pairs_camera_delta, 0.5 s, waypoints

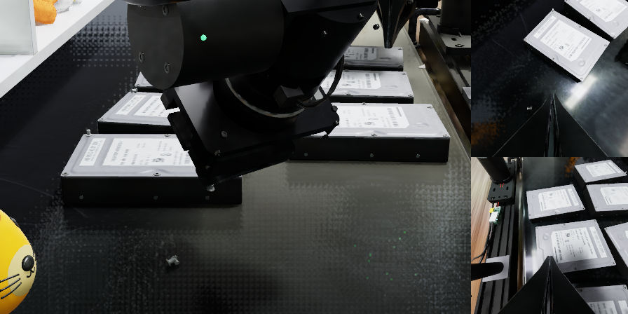R 170 -134 911, -18 90 -39, -96 -8 26, 0. L -19 8 581, -36 53 77, 82 -21 53, 1. Camera 270, 0 -93 -36

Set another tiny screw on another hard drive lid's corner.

R: position x=+0 y=+0 z=+0 rotation rx=+0.1 ry=+0.1 rz=+0.0 | L: position x=+6 y=-23 z=+12 rotation rx=+0.2 ry=+2.6 rz=+0.9 grip=-1
